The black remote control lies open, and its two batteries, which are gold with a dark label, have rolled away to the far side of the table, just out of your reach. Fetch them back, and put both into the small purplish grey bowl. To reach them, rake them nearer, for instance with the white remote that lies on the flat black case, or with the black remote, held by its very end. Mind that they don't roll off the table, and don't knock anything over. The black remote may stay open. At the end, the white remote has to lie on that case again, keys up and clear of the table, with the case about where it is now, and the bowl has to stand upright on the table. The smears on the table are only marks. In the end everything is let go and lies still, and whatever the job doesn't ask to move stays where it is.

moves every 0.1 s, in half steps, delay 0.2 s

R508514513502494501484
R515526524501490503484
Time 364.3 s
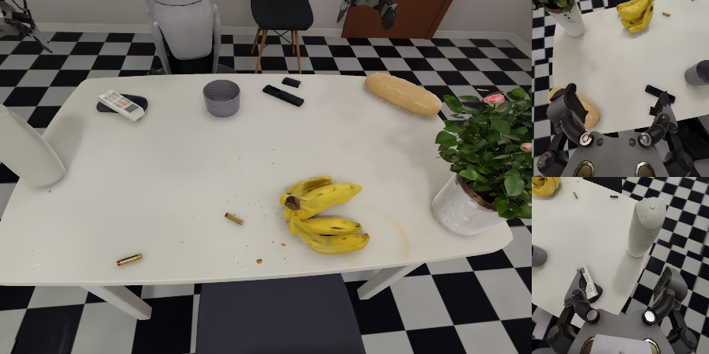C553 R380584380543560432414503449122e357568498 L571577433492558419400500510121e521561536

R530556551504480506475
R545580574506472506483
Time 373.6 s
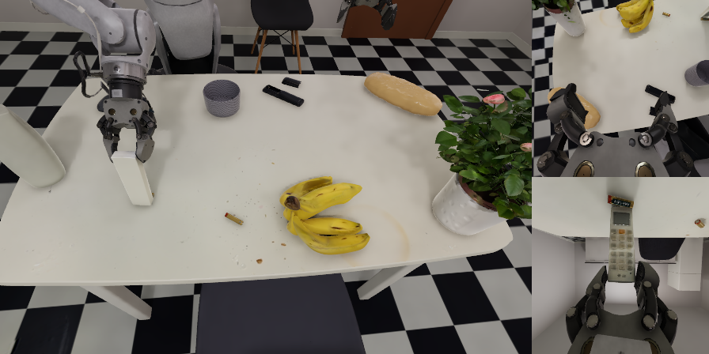C553 R441604337506564423600500507050e372525405 L571577433492558419400500510121e521561536

R490500575502484501490
R488500574502476501490
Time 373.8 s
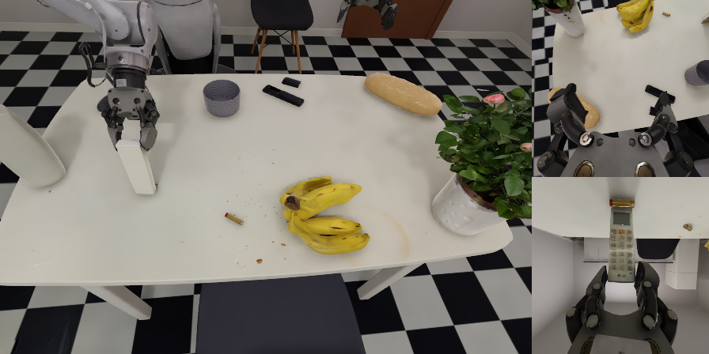C553 R441604344507564423600500509050e371522404 L571577433492558419400500510121e521561536

R480502572504472501490e467448497
R477500570504470501490e474436495
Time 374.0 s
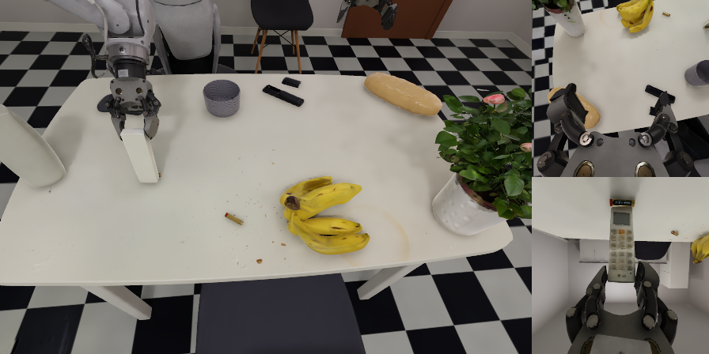C553 R441604352513564424599500516050e368519404 L571577433492558419400500510121e521561536

R470494564499470502490
R469496561500472500490
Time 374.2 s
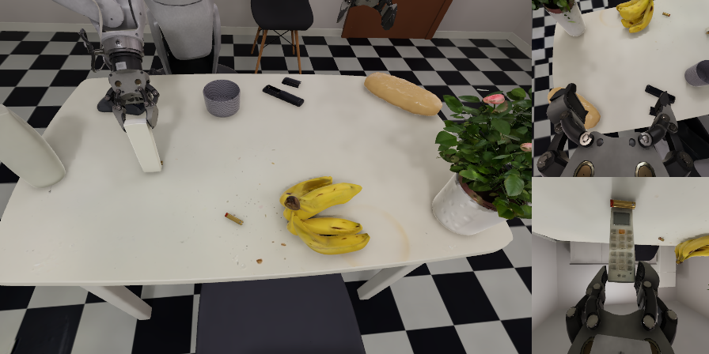C553 R440604359521565427596499527050e365515404 L571577433492558419400500510121e521561536

R471498549502480501490
R478492532501486503490e494462500
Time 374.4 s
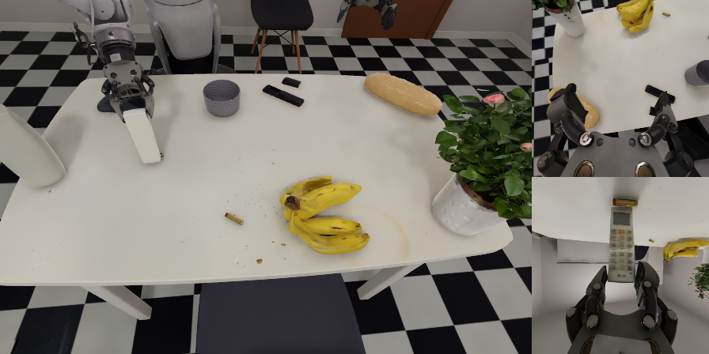C553 R438603366529565429593500538050e361510404 L571577433492558419400500510121e521561536

R501480504496492499490e515462495
R519470482492494497490
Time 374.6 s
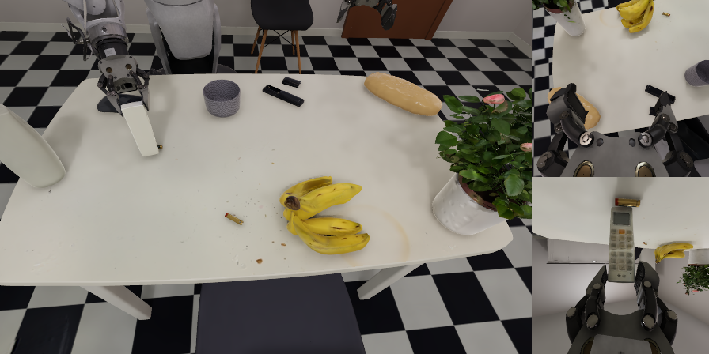C553 R435603371534565432590500544050e359507404 L571577433492558419400500510121e521561536

R557472455492492497490
R582478432492490497490
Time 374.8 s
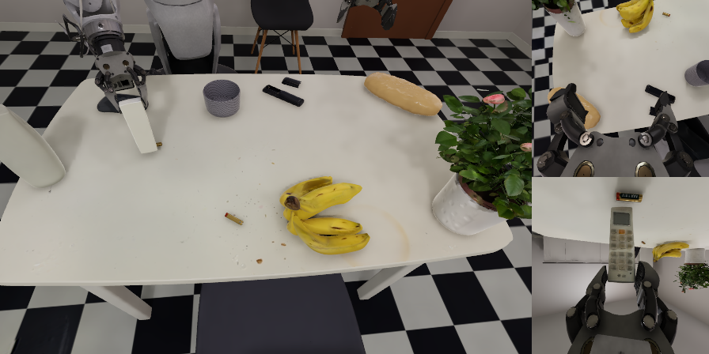C553 R435602371535565432589500546050e360504404 L571577433492558419400500510121e521561536

R607478417491486495490
R612484413491486497490
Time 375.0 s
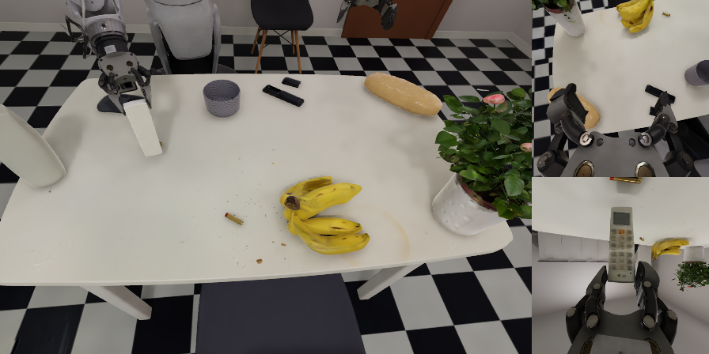C553 R441599365538563432587500549050e365502403 L571577433492558419400500510121e521561536

R616490410489488496490
R616498415488488493490
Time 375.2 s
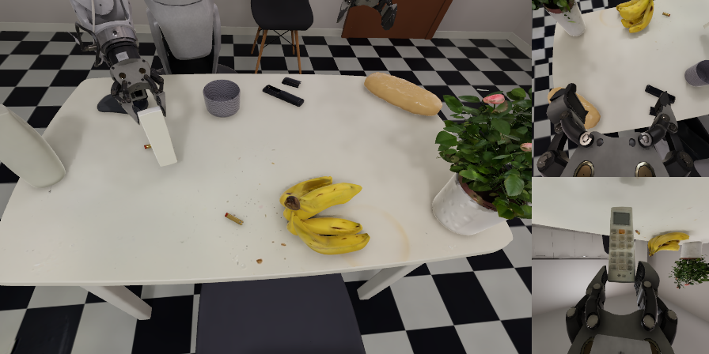C553 R452597356542560432585500553050e372501402 L571577433492558419400500510121e521561536

R614508414488490493490
R612516413486494493490
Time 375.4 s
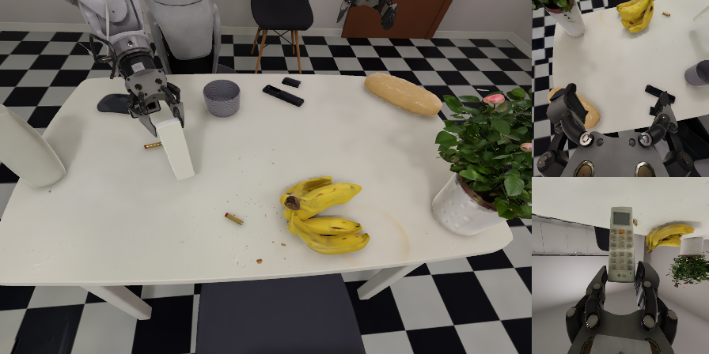C553 R464596347547556432582500557050e381503402 L571577433492558419400500510121e521561536

R610518419486494491490
R603520427488494491490
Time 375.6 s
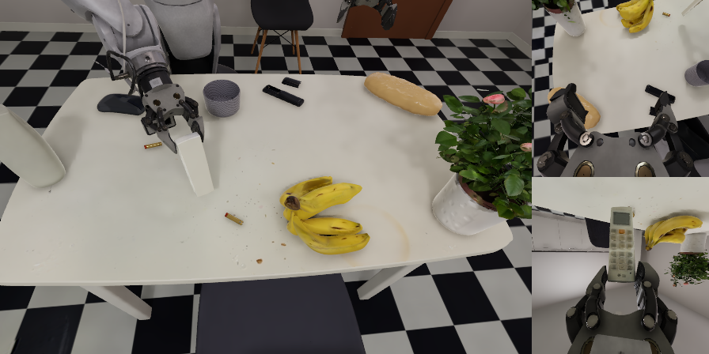C553 R475597337550551431581501559050e391509403 L571577433492558419400500510121e521561536

R575516446489498494490
R550514467492500497490
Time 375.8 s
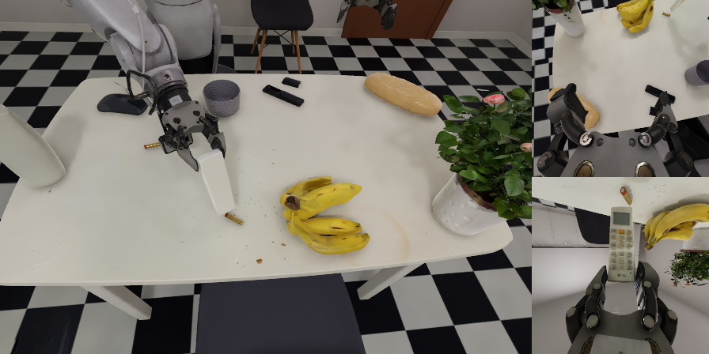C553 R486598329554546430579501561050e401517406 L571577433492558419400500510121e521561536

R525512490
R506506500
